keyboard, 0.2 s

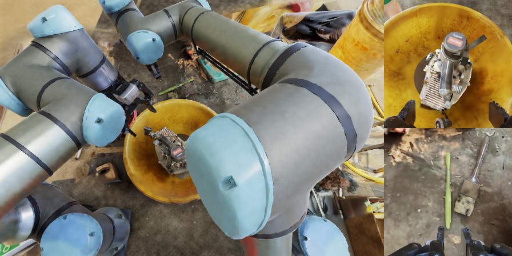R -135 600 484, 15 99 8, 48 0 -88, 23. L -141 522 239, 35 91 -21, -53 0 -85, 88. Camera 747, 0 92 39, 100 0 0

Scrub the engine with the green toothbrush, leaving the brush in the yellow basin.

R> d15 f12 w9 x1 L> d8 f5 s4 x11
